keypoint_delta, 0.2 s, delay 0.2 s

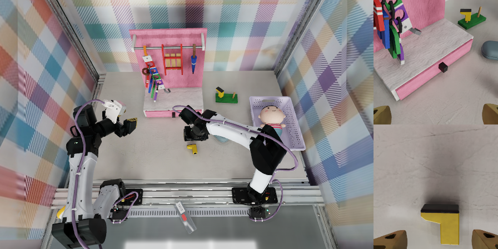R 26 858 420, -15 96 21, 98 13 12, 45. L -236 672 426, 56 42 71, 79 -1 -61, 64. Camera 954, 0 87 50, 100 1 0

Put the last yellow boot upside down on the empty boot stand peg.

R500513514509507427518506431 L500500500503500497497500503
